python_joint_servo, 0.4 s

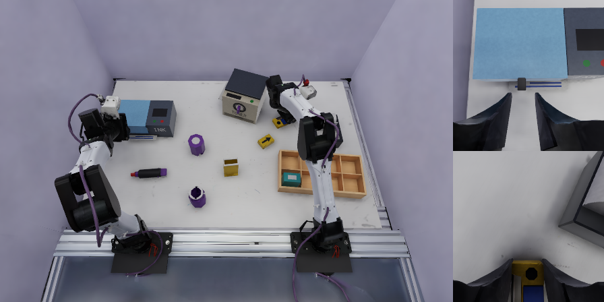R joints 14 143 121 -56 44 74, 519 -263 18, 30 -63 -71, -90 -44 0, 45. L joints 23 86 50 -1 19 14, 393 409 113, 82 -2 -58, -3 -100 -1, 35. Camera -150 10 957, 47 1 -88, 0 -100 -1
right.servo_j([0.247, 2.492, 2.111, -0.983, 0.770, 1.284])
right.gripper.move(0.045)
left.servo_j([0.398, 1.495, 0.878, -0.014, 0.329, 0.248])
left.gripper.move(0.035)

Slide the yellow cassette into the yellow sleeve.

right.servo_j([0.266, 2.422, 2.172, -1.133, 0.700, 1.289])
right.gripper.move(0.000)
left.servo_j([0.247, 1.328, 0.842, -0.136, 0.296, 0.235])
left.gripper.move(0.036)
